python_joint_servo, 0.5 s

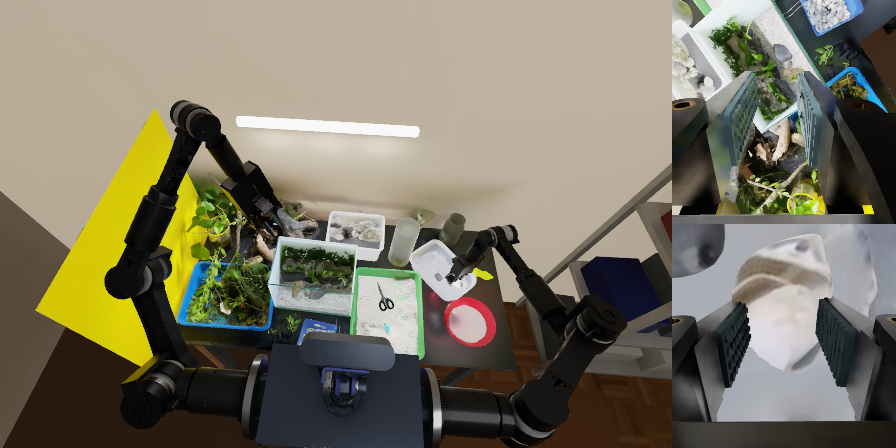R joints -12 45 -61 85 76 -15, 538 -435 32, 7 -1 -100, 53 -85 5, 37. L joints -41 68 -45 56 -119 -91, 413 214 519, 0 -26 -97, -79 59 -16, 25. Camera -118 14 1315, 57 3 -82, 7 -100 1
right.servo_j([-0.201, 0.784, -1.066, 1.480, 1.320, -0.270])
right.gripper.move(0.037)
left.servo_j([-0.716, 1.194, -0.787, 0.972, -2.070, -1.584])
left.gripper.move(0.025)

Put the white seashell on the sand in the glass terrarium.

right.servo_j([-0.034, 0.773, -1.217, 1.518, 1.481, -0.073])
right.gripper.move(0.032)
left.servo_j([-0.713, 1.199, -0.793, 0.969, -2.066, -1.586])
left.gripper.move(0.026)
